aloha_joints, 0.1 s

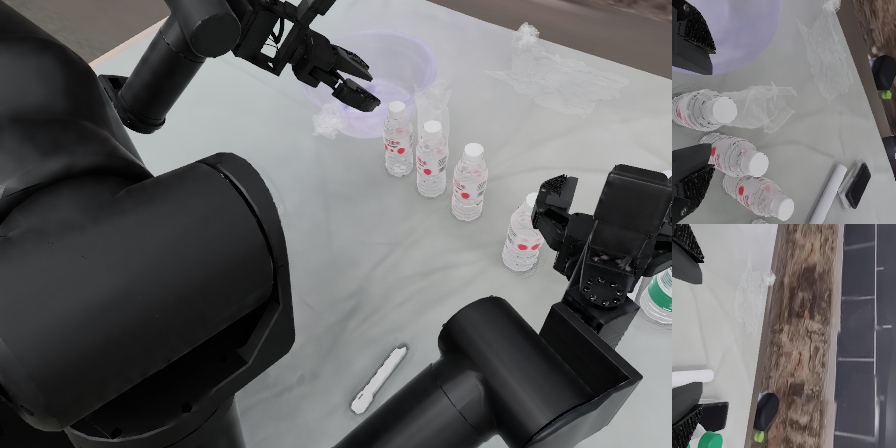R joints 14 -7 -26 -129 -6 36 37, 484 -329 289, 93 27 -25, 28 -96 2, 82. L joints -18 20 -17 -124 6 80 -26, 514 104 222, 58 -44 -69, -60 -80 -1, 62. Camera 16 -397 776, 34 50 -80, 69 -71 -15
[-0.318, 0.346, -0.298, -2.162, 0.104, 1.393, -0.462, 0.76, 0.238, -0.128, -0.447, -2.254, -0.105, 0.622, 0.643, 1.00]

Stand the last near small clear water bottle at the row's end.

[-0.316, 0.359, -0.275, -2.215, 0.115, 1.436, -0.477, 0.76, 0.238, -0.128, -0.447, -2.254, -0.105, 0.622, 0.643, 1.00]
